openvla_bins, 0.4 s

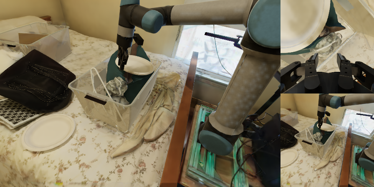R -102 -153 722, -21 76 61, 29 64 -71, 40. Camera 715, 8 -76 -65

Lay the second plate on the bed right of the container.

187 110 148 125 127 129 121
